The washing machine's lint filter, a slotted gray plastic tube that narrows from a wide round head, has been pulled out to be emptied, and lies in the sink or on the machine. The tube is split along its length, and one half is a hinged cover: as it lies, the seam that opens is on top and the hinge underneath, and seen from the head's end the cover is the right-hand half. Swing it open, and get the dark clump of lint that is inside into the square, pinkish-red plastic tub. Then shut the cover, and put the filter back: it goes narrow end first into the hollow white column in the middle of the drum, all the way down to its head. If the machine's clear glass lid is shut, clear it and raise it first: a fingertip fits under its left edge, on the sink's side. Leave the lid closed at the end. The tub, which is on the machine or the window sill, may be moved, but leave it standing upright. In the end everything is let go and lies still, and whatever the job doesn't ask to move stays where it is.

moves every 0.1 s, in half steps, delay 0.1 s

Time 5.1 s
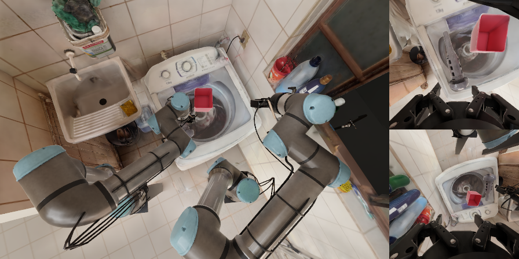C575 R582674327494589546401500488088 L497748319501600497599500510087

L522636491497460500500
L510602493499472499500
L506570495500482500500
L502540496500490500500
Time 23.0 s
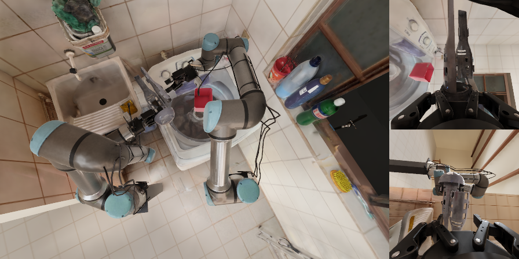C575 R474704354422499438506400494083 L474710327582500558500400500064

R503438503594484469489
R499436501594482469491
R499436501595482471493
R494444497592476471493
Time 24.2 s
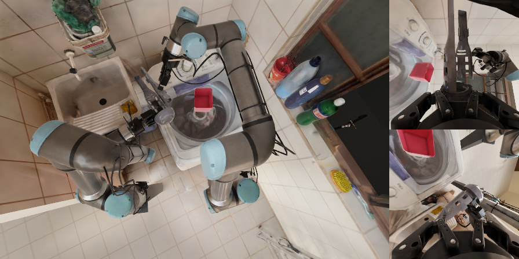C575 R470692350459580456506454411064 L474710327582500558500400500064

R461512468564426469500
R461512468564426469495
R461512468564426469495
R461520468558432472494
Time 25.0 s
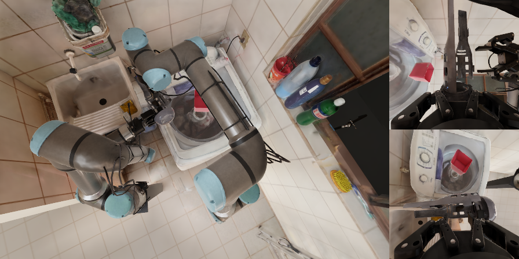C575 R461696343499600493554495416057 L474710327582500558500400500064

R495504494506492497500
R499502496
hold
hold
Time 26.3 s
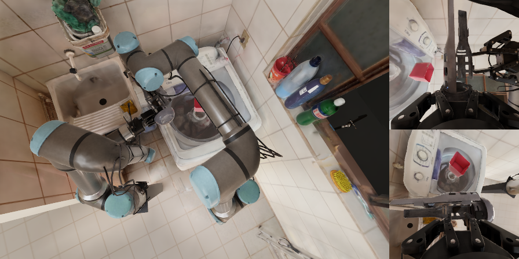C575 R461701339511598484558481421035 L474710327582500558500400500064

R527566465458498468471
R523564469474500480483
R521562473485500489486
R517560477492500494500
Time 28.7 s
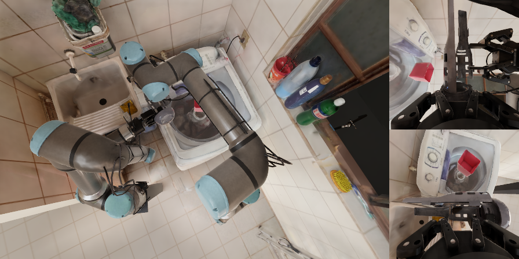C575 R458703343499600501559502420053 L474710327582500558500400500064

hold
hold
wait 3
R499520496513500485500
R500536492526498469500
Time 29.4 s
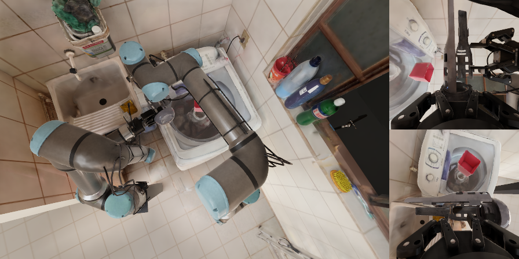C575 R458702343499600502559502420053 L474710327582500558500400500064

R502556493529498466500
R504570496527498467500
R507576502518498478500
R508578506512498486500
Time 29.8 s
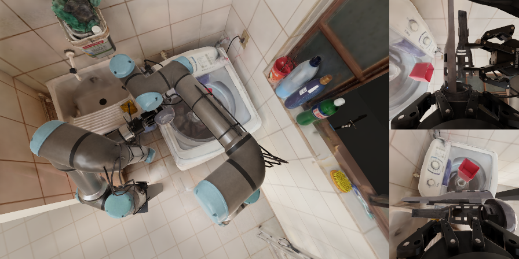C575 R458707343511599513560503420053 L474710327582500558500400500064

R510570508506500492500
R508560506
R507544505500500497460
R504528502499500499460
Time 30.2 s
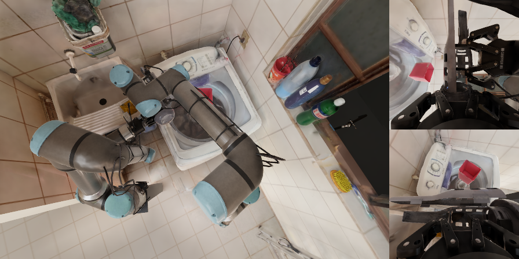C575 R459715344515597517561504421053 L474710327582500558500400500064

R503518503499500499460
R501512501
R501510501500500500461
R501508501500500500464
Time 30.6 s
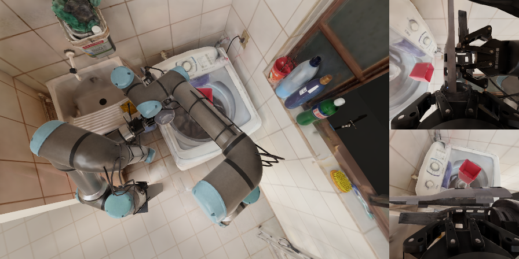C575 R459717344516597517561504421036 L474710327582500558500400500064

R503508500500500500464
R503506500499500499464
R503506500
R503504500
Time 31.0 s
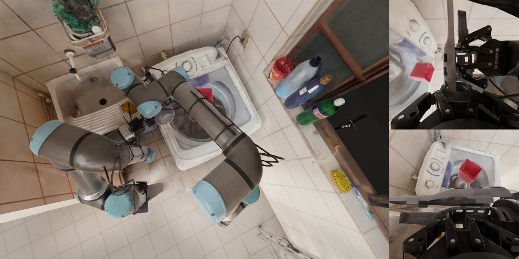C575 R459717344515597517561504421036 L474710327582501558500400500065

R503504500
R503506500
R503506500
R501506499
R501506499
R501506499
R501506499
R501506499
R500506500
R500506500
R500506500
R500506500
R500506500
R501506499
R501506499
R500490497
R496476496
R495454494490500507490
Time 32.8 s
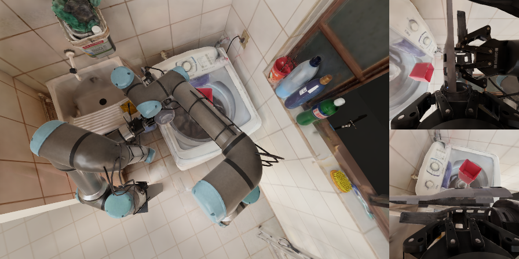C575 R459717344516597517561504421036 L474710327582500558500400500065

R493434495481502515490
R492418497470502524490 L500504503
R493406498460504531490 L500504503
R496422498466502525490 L500504503
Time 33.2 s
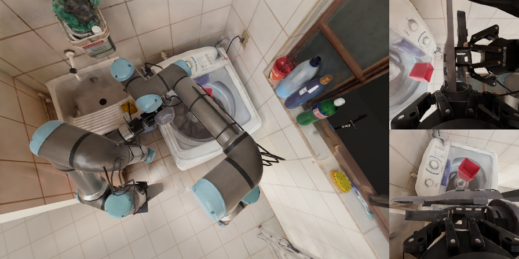C575 R459711343511599510560501420036 L474710327582500558500400500065

R497444500476502519490
R497470500485502511490
R500486500494500505490
R500494500
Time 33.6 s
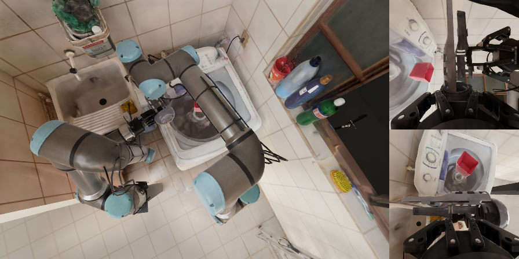C575 R458703343503600498559497420036 L474710327582500558500400500065

hold
hold
hold
hold
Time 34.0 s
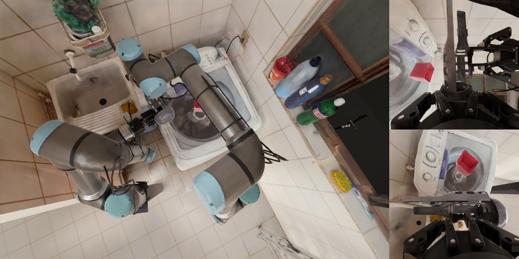C575 R458703343502600497560497420036 L474710327582500558500400500065

hold
R504456502
R511412503
R536396522
R559394538
R594420566
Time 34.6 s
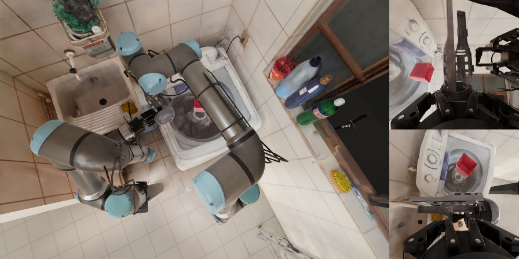C575 R459697344502600498560497420036 L474710327582500558500400500065

R624444590
R645472601
R656494604
R659532586501498501490
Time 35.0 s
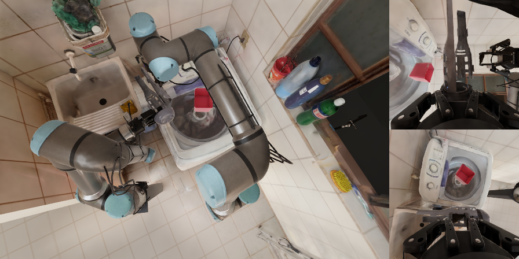C575 R471687352502600498560497420036 L474710327582500558500400500065

R657566569503496503490
R651600544507494505490
R646626527510492505490
R642644514511492506490
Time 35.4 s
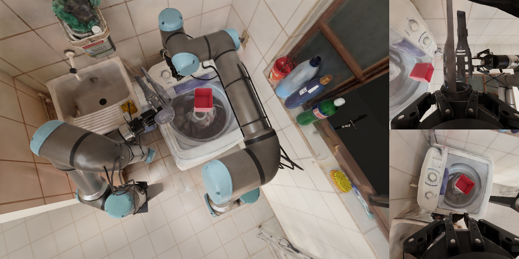C575 R489691362501600499561498420036 L474710327582500558500400500065

R641654507511490506490
R640660503511490506490
R640662500513490505490
R639662498513490505490
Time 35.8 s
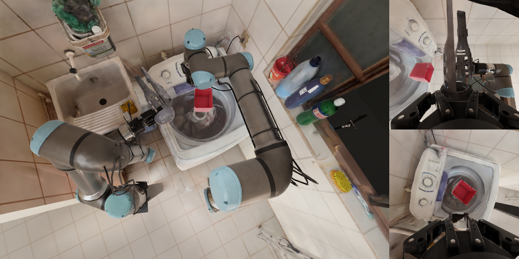C575 R509711365498600504564504423036 L474710327582500558500400500065

R637660500513490505490
R616656500510492505490
R596652502510494505490
R563646505506496503490
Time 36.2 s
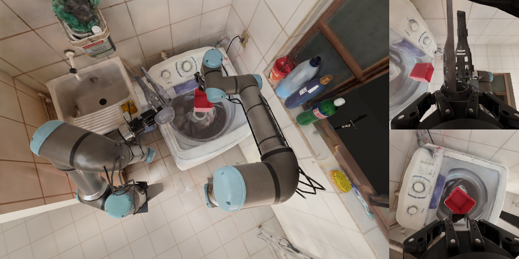C575 R525730365496600509567510426036 L474710327582500558500400500065

R538644506
R519610507
R508576503
R504544502
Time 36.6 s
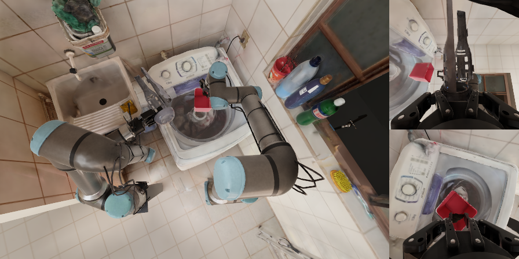C575 R531746366494599511568512427036 L474710327582500558500400500065

R501524499
R501514499
R501508499
R501506499
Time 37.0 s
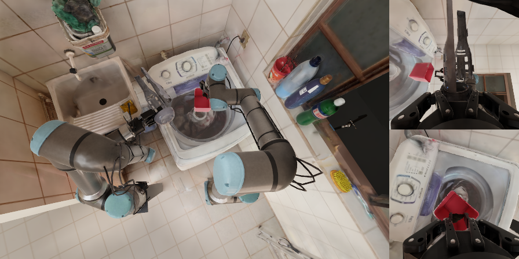C575 R531750366494599511568512427036 L474710327582500558500400500065

hold
hold
hold
hold
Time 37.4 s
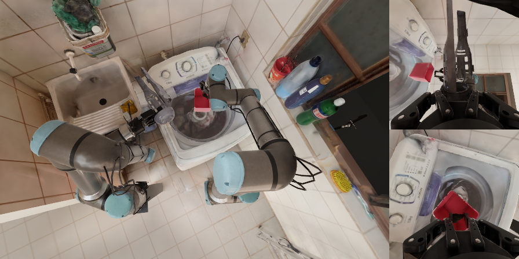C575 R531750366494599511568512427036 L474710327582500558500400500065

hold
R493528504
R485556508500496500490
R484582512
R482598513
R485604513
R489604512
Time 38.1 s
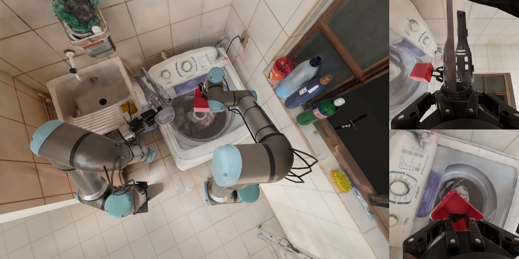C575 R530759368494599511568512428036 L474710327582500558500400500065

R491604511
R491604511
R494578508500500500514
R494554505500500500512
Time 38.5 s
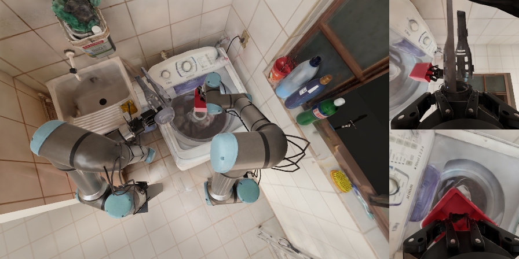C575 R529771369494599511569512428036 L474710327582500558500400500065

R497530503500500500512
R499516501500500500512
R499508501500500500511
R499504499
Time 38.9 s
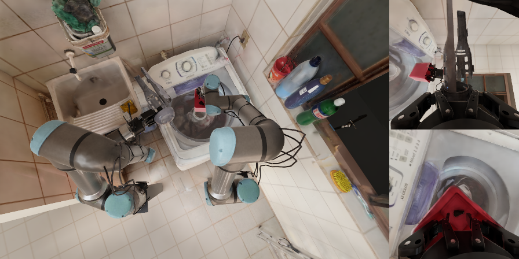C575 R528776370494599510569512428048 L474710327582500558500400500065

hold
hold
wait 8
R502450496
R505402490
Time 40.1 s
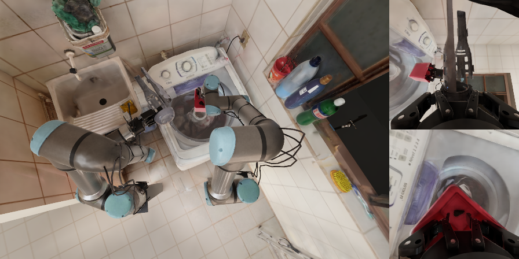C575 R528776369494599510569512428048 L474710327582500558500400500065

R504358486
R504330483
R481324482499502499500
R460324482497504497500
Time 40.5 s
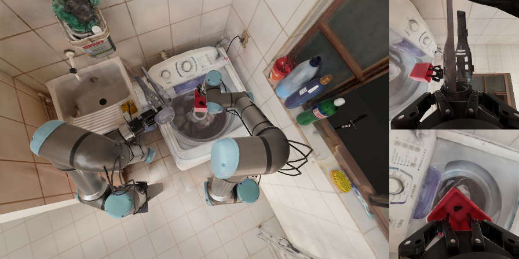C575 R528762368494599510569511428048 L474710327582500558500400500065

R427332482493508495500
R402340484490510495500
R382346483489510494494
R370350485487512495494
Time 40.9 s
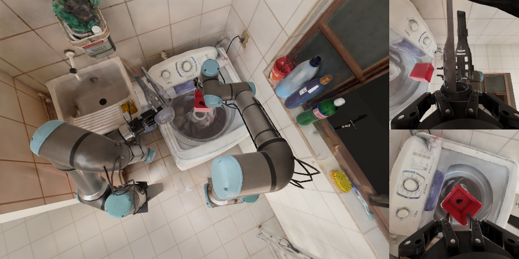C575 R521742366496600508567509426048 L474710327582500558500400500065

R365352485487512495492
R362354485486512494490
R356356482486512494494
R354354479488512492495
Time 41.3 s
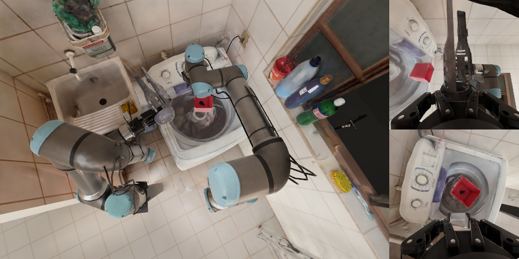C575 R505724364498600503563503423041 L474710327582500558500400500065

R353372463489510494500
R357392449492508494500
R373424440494504497500
R390450438
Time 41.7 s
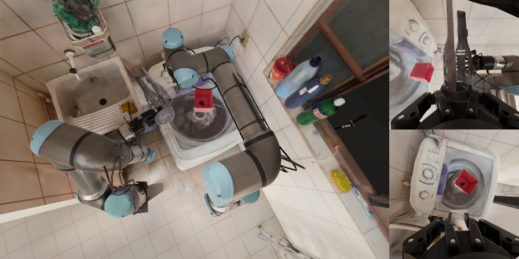C575 R488708360501600498560498420038 L474710327582500558500400500065

R409464445
R426468451
R436472459
R441476462
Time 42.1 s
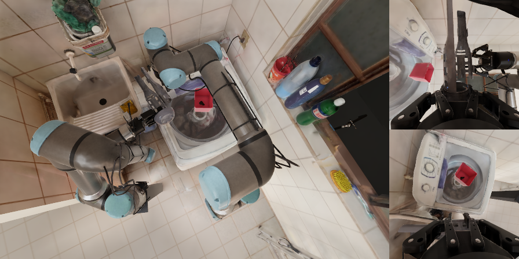C575 R476702353501600497560497420038 L474710327582500558500400500065

R442484460
R442494460
R448504463
R451512466
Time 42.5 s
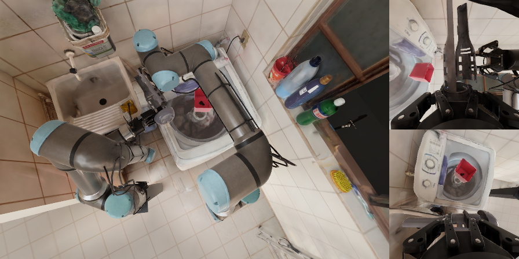C575 R469700348501600497560497420038 L474710327582500558500400500065

R458516471
R462520475
R468522480
R473524482
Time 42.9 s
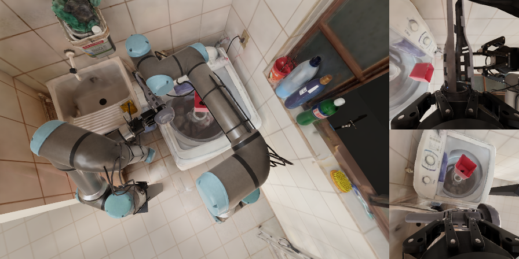C575 R464701344501600497560497420038 L474710327582500558500400500065

R481520488
R488516492
R493512495
R496508498
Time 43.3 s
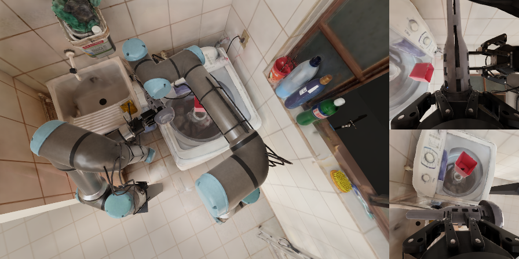C575 R462703343501600497560497420038 L474710327582500558500400500065

R497506500
R497504500
R499504501
hold
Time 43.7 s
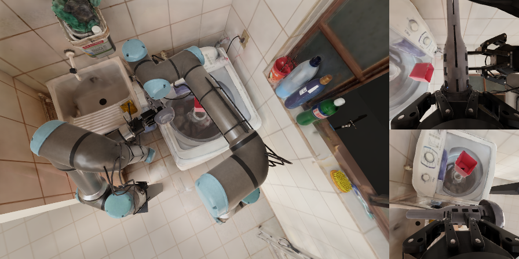C575 R461703342501600497560497420038 L474710327582500558500400500065

hold
hold
hold
hold
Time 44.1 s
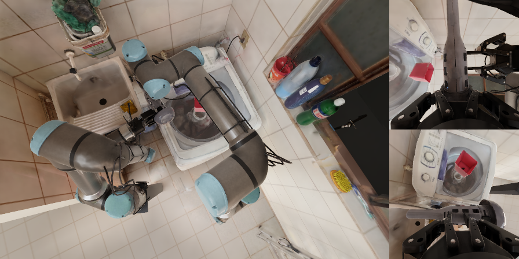C575 R461704343501600497560497420038 L474710327582500558500400500065

hold
R516468512500500500514
R531438523500500500514
R563424543500500500532
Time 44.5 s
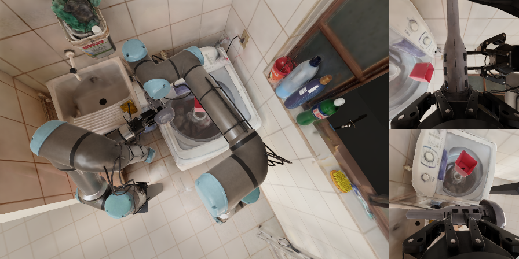C575 R462703343502600497560496420038 L474710327582500558500400500065

R591422558501500501532
R596442556501498513532
R595464549502496523528
R570494520502490544517 L500494500484500488490
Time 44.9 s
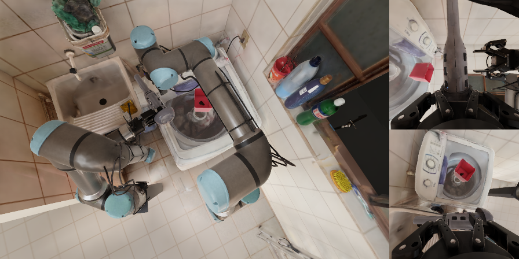C575 R470695349500600497560497420067 L474710327582500558500400500065

R548520497503486562512 L500488500467500476490
R525538474505482577505 L500482500452500465490
R510548461504480585500 L500478500441500459490
R501552453505478589500 L500476500437500454490
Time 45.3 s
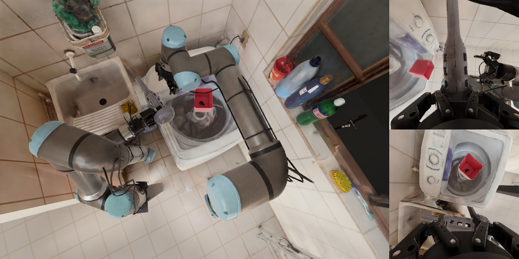C575 R477697350477597496563511423081 L474709327582500558492401511065

R497554449505478592500 L500474500434500454490
R496554447505478592500 L500474500433500453490
R496554447504478594500 L500474500433500453490
R493552450504480588505 L500474500433500453490
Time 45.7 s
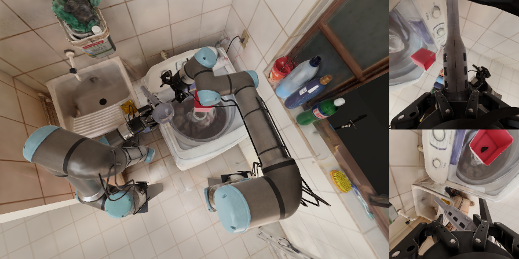C575 R477704344443582493561536429083 L474706327582500558474411537065

R490550453506482584505 L500474500434500451490
R469550460505486565505 L500480500449500462490
R448554466503490548505 L500484500466500474490
R433554474503494530500 L500490500481500485490
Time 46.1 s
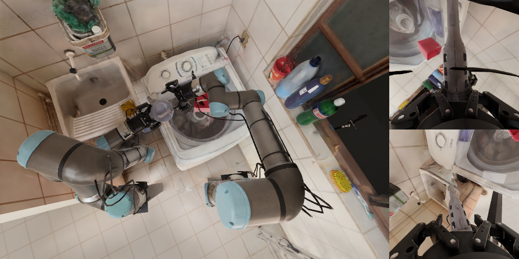C575 R475710338420558489550556434087 L474704327582500558459430558065

R422554479502496517500 L500494500490500492490
R424548482500498508500
R430542485
R451528490500500503460
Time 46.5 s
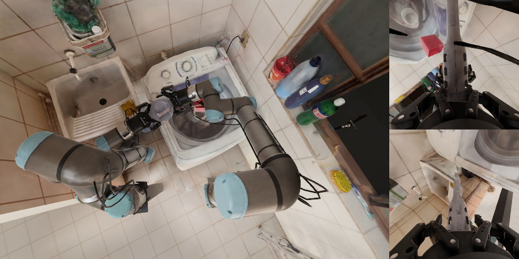C575 R467717336415551488546561436088 L474703327582500558456436562065

R468518494500500500460
R482510495500500500460
R490504498
R496502498500500500460
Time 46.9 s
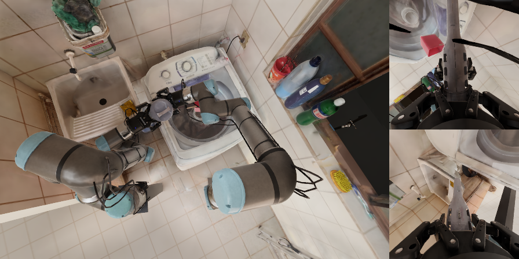C575 R462720335414550487545562436069 L474703327582499558455436563065

R499502499500500500460
R499500499500500500460
R499500499500500500460
hold
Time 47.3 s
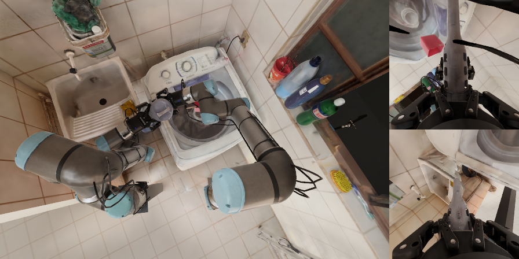C575 R462720335414550488545562436063 L474703327581500558455436562065

hold
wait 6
L501500499500502500523
L501500499500502500523
L501500499500502500523
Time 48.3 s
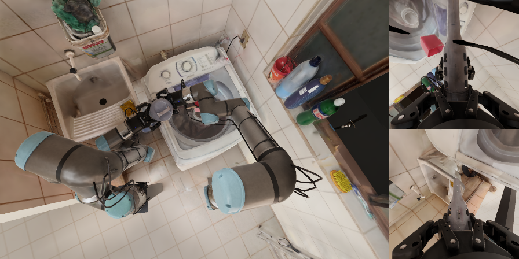C575 R461720335414550488545562436063 L474703327582500558455436562065

L501500499500500500523
L501500499500500500523
L500502500500500500509
hold
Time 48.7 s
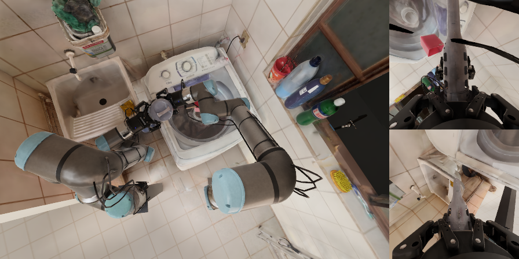C575 R461720335414550488545562436063 L474703327582499557456436563088

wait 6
R531500523 L490500492
R564500544 L479498486
R596496567497502500490 L470498479
R618492582497504500490 L463498474
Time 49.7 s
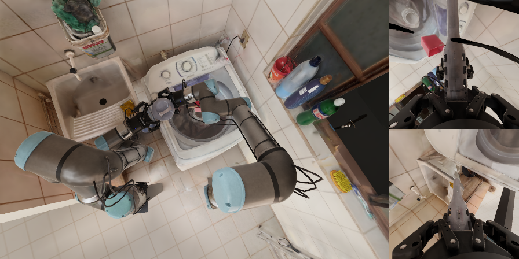C575 R465720336415550487546561436063 L473703327582500557456436563088

R625478581487516498490 L470496479
R628466576480526496490 L480498483
R627448566466544493490 L489498491
R625432557455558489490 L495498494
